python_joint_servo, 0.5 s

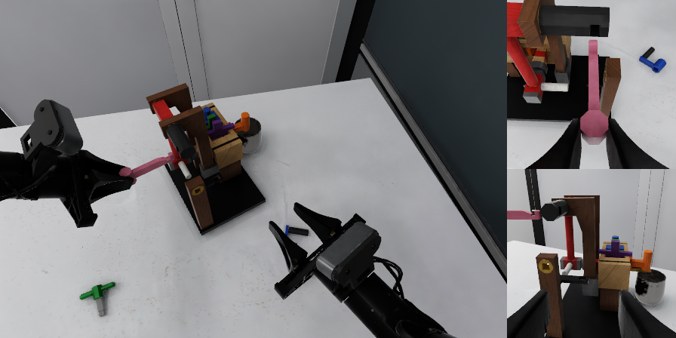R joints 25 76 -8 -6 -63 8, 279 -140 219, 86 50 -5, 50 -87 0, 44. L joints -6 96 -78 -52 60 72, 378 105 249, 30 -71 -64, -92 -40 2, 17. Camera 81 -54 646, 57 -9 -81, -16 -99 0
right.servo_j([0.433, 1.326, -0.136, -0.106, -1.103, 0.148])
right.gripper.move(0.044)
left.servo_j([-0.098, 1.676, -1.355, -0.915, 1.048, 1.263])
left.gripper.move(0.017)

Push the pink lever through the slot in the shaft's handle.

right.gripper.move(0.045)
left.servo_j([-0.099, 1.659, -1.357, -0.907, 1.050, 1.252])
left.gripper.move(0.000)
